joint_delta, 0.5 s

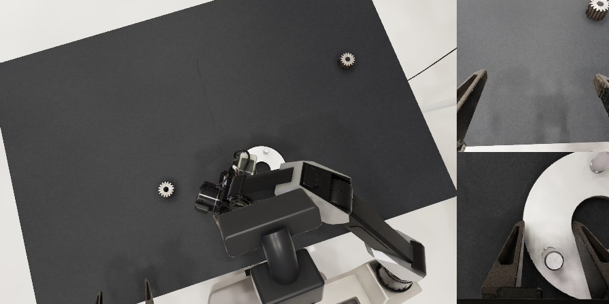R joints 56 128 -95 39 -64 85, 333 -48 14, 57 -35 -74, -53 -85 0, 45. L joints -1 1 -1 2 -2 2, 140 319 135, 87 -4 -50, -7 -100 -3, 97. Camera 228 36 930, 18 -6 -98, -31 -95 0

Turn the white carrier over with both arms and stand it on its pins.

R505487473547505521456 L501623470449456450500
